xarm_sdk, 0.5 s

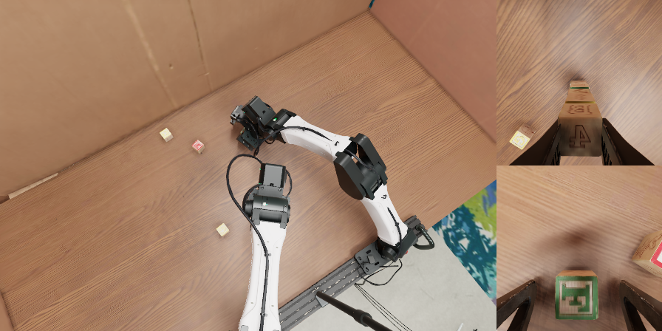R 551 -91 22, 44 20 -88, 42 -91 0, 72. L 293 2 149, 17 -18 -97, -72 -70 1, 29. Camera 199 127 958, 26 -16 -95, -53 -85 0
right.set_servo_cartesian([551.1, -90.5, 21.6, 179.7, -28.7, 25.1])
right.set_gripper_position(624)
left.set_servo_cartesian([293.4, 2.1, 148.9, 179.6, -14.3, -45.7])
left.set_gripper_position(255)

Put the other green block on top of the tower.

right.set_servo_cartesian([552.8, -90.5, 21.6, 179.7, -29.1, 25.1])
right.set_gripper_position(153)
left.set_servo_cartesian([292.6, 3.7, 170.6, 179.7, -17.3, -45.9])
left.set_gripper_position(558)
